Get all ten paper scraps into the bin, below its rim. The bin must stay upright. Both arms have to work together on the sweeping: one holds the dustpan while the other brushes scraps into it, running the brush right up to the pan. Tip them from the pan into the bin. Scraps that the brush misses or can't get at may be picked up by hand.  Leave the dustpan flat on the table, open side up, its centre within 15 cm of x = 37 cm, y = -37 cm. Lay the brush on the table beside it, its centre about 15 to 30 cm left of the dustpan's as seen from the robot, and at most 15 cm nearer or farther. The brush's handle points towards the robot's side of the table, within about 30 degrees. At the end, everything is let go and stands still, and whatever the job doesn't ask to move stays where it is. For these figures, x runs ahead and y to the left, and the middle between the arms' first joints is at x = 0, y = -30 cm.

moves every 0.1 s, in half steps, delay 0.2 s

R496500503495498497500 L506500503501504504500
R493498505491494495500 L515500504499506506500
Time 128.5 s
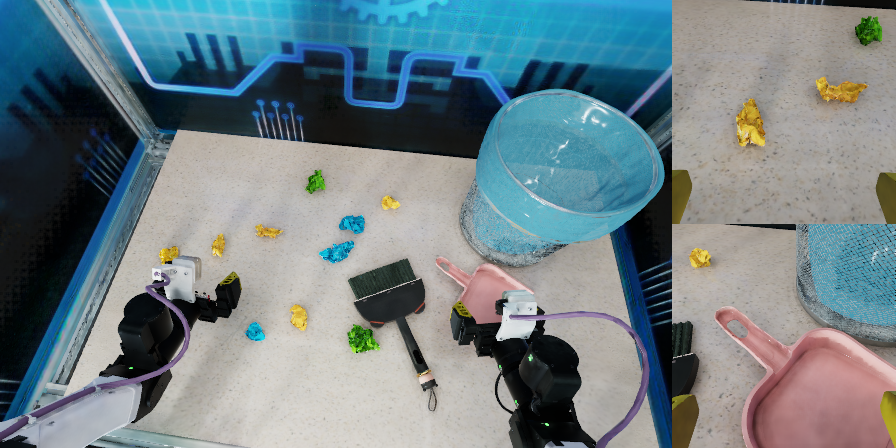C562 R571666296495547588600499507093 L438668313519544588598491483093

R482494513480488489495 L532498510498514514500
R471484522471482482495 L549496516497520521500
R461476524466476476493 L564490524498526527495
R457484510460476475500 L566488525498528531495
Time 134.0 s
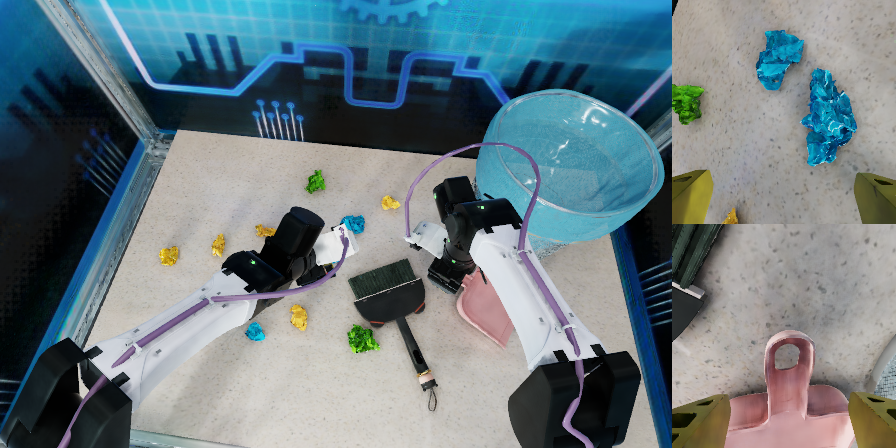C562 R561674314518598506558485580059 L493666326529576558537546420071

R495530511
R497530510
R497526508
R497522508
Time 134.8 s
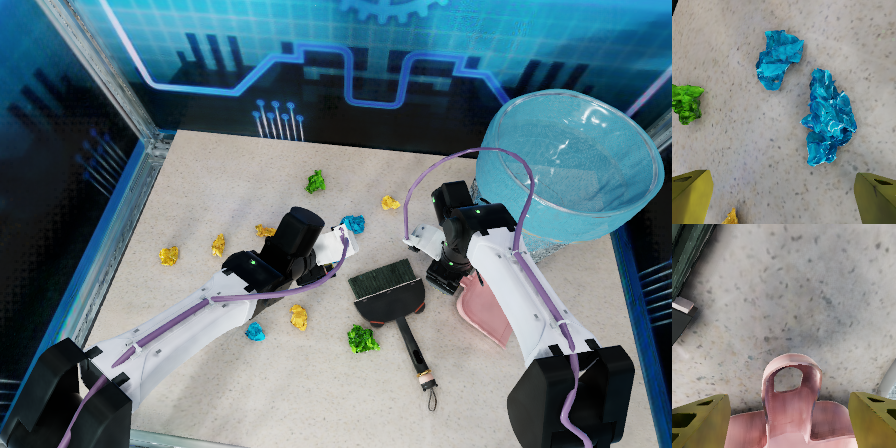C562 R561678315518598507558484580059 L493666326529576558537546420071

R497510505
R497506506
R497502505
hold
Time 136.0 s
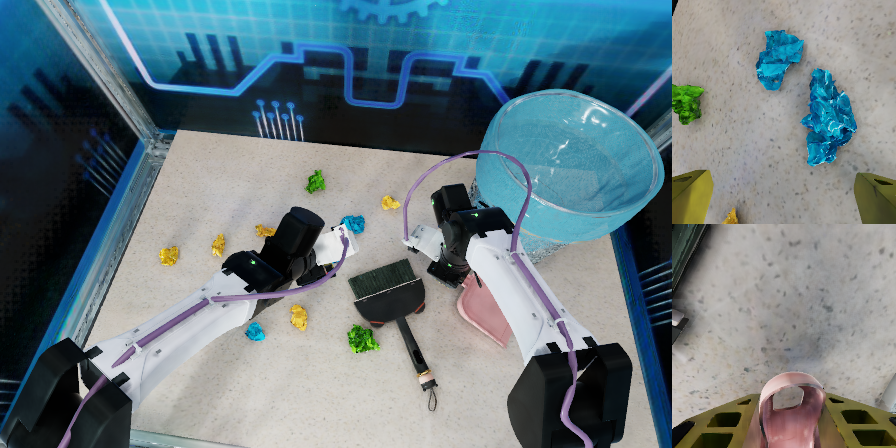C562 R561680316517598508558483580025 L493666326529576558537546420071

R498498500500500500477
R498488498
R498480498
R495458493
R492434489 L500498500
R495424476502512500490 L505498495500504502500
R497416466504524499490 L511498490499508506500
R497424452504534499490 L516498486499512508500
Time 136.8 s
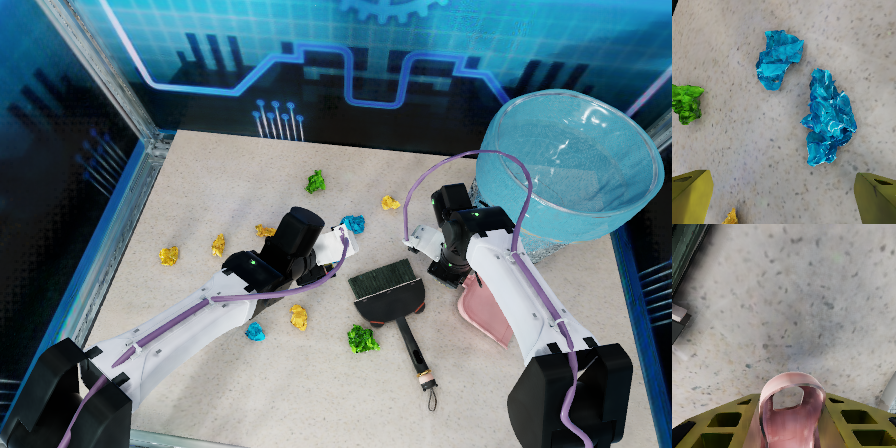C562 R561679315517598507558484580025 L493666326529576558537546420071

R497430448506540499490 L516500482497514510500
R497442446504538499490 L509506479496512513500
R498454458504528499490 L500510484496508513500
R501460464504526499490 L498512484495508511500
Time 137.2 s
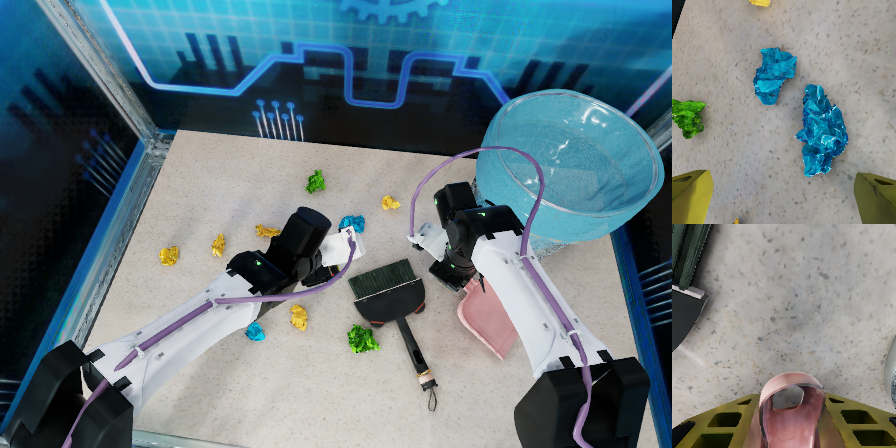C562 R561674312517598506567483572025 L496664325531576558534548419071

R502460467504524497490 L496512486495506511500
R502456469506524497490 L496510486495506511500
R500454472506522497490 L500508486495506511500
R502454469506522497490 L500508486495506511500
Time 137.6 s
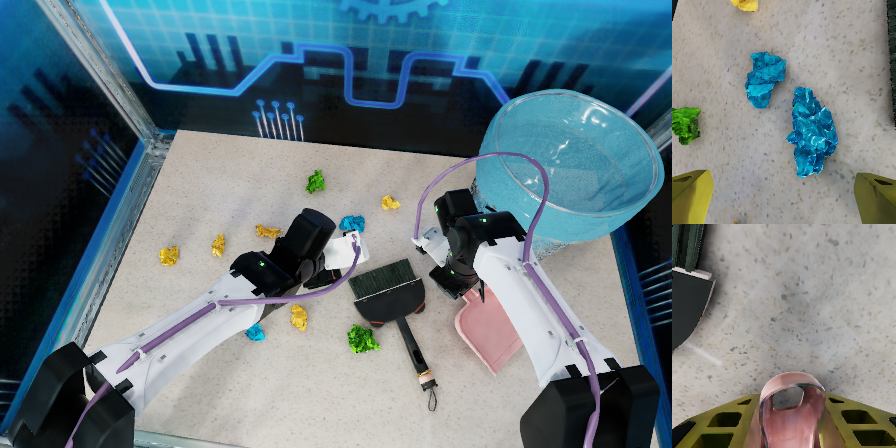C562 R561674307518598503577484562025 L498664324531577556528549417071

R502454469506520497490 L498508486495506511500
R502456473506516497490 L494510489495504511500
R501458480506510497490 L490510489495502509500
R500458486506506497490 L489510491497502508500
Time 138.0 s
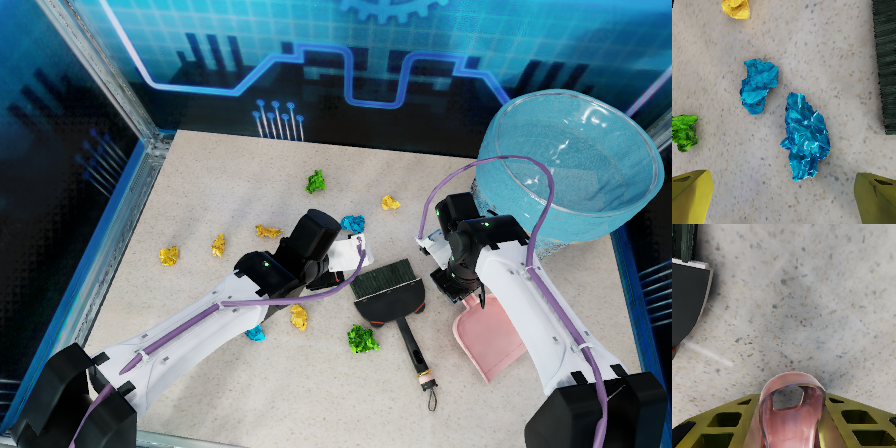C562 R562673305518598502582484555025 L500664323531578555525549416071

R500460488506504497490 L489510493497500506500
R498460488506504497490 L489510493497500506500
R498460488506502497490 L489510493497500506500
R499464490 L489510493497500506500
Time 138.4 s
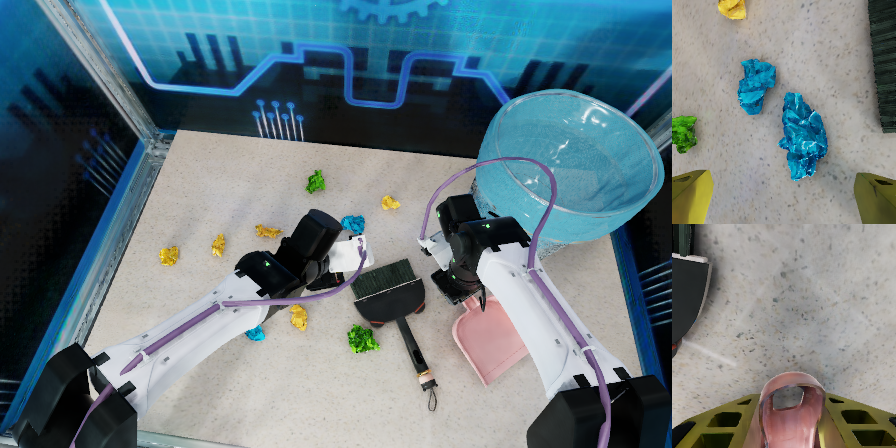C562 R562673303518598502584484552025 L500664322531578554523549416071

R503476492 L491508495
R507494491 L494506497
R507504495495502497490 L496504499
R504504497
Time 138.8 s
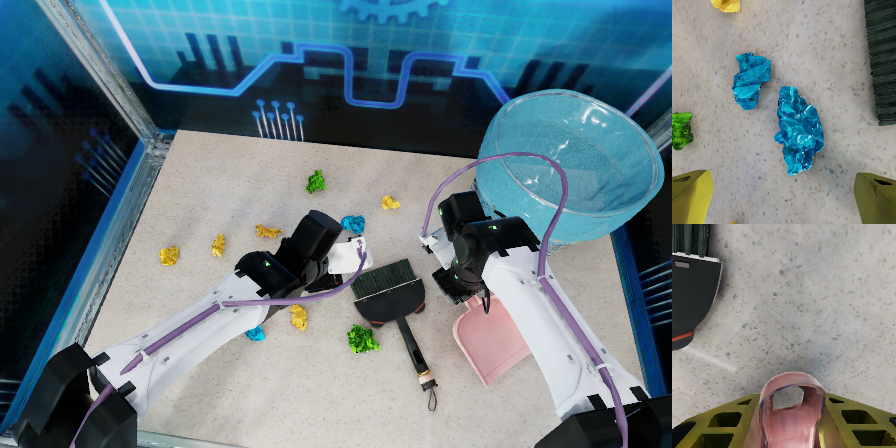C562 R561667303518598505584482551025 L499665321529580553522548415070

R502504502
R501504504
R501504504
R501504506
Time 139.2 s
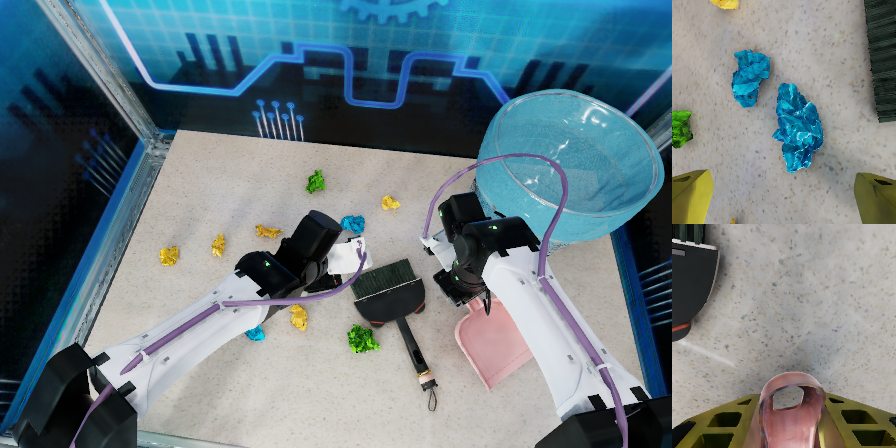C562 R562667302519598504584482551025 L499665321529580553522548415070

R501504506
R501504504
R499504504
R501504504
R501504504
R501506504
R500508502
R500506500
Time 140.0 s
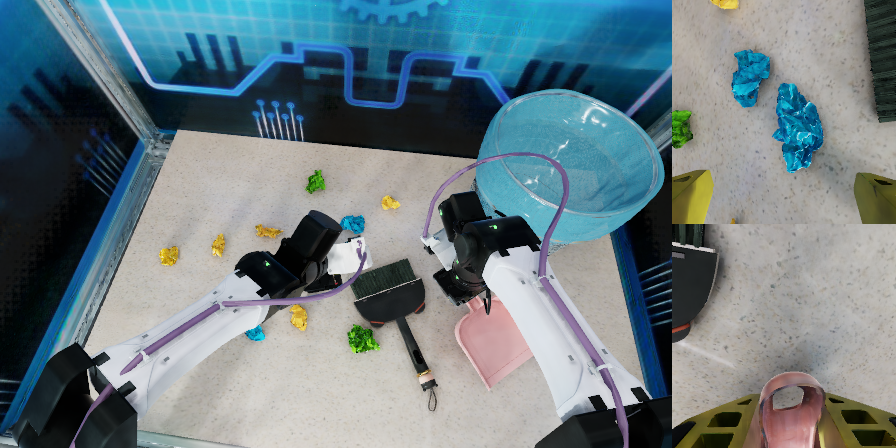C562 R562667302519598504584481550025 L499665321529580553522548415070

hold
hold
R506500483502516500490 L507500493499506504500
R509498464502532500490 L516500484499512508500
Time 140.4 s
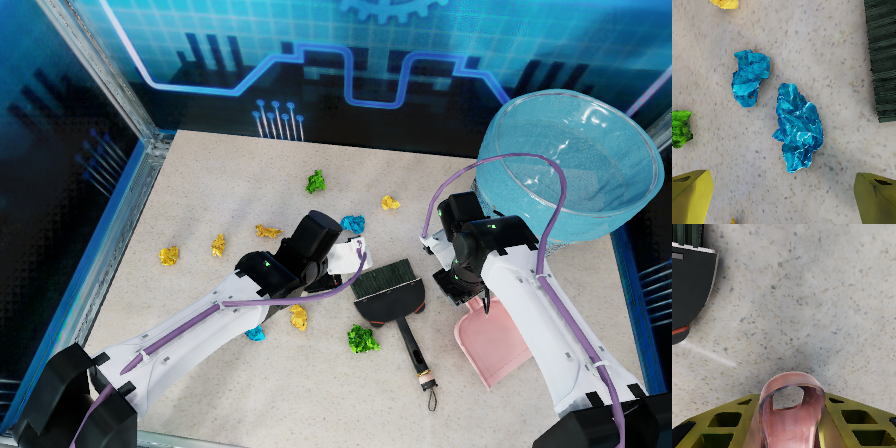C562 R562668302519598504584482551025 L499665321529580553522548415070

R515498447502546502490 L523498479500516512495
R518486441505554503490 L531494476500520514495
R521470447511558505490 L534486479500520514500
R523464450513560506490 L532484480502520516500
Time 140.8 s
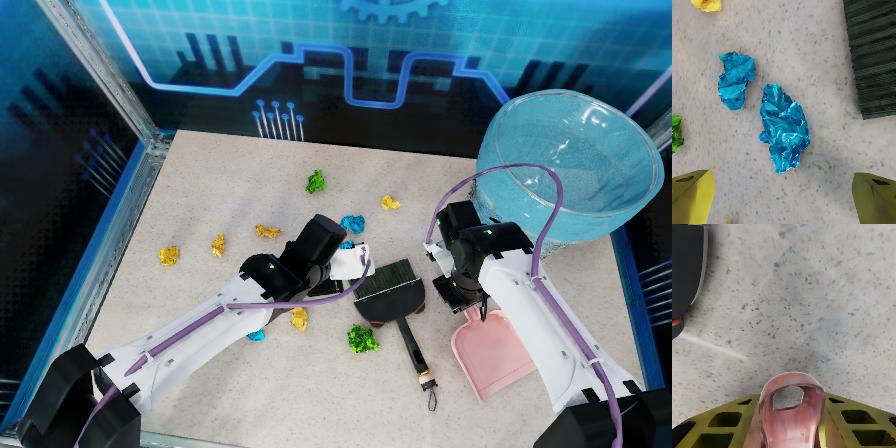C562 R562671298520598498589483542025 L499666319528581551517548414068

R525470448509562509490 L527486478502522516500
R523476446506562511490 L527490476500522518500
R519480447504562514490 L527492476500522518500
R517480445502560514490 L527490476500522518500
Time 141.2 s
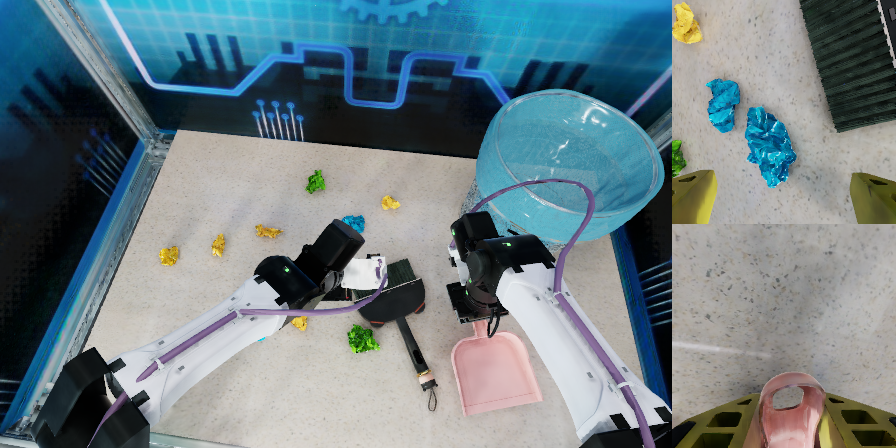C562 R566669291520598495597481516025 L505665315528583548504549413066

R514480444500560514490 L525490474500522518495
R513480444500560514490 L525490474500522518495
R511480446500560514490 L523490475500522518500
R509480446498560514490 L523490475498522518500
